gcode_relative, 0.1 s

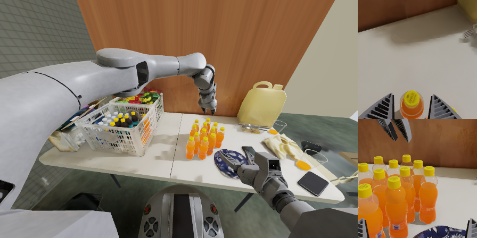R 213 -252 184, 93 2 -37, 1 -100 -1, 119. L 514 -198 244, 49 -32 -81, -55 -84 0, 45. Base. Camera -117 23 600, 84 -1 -54, -1 -100 1

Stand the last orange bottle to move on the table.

T2 G91 G1 X-0.5 Y2.2 Z12.1 A-0.1 B-0.3 C0.1 S45.9
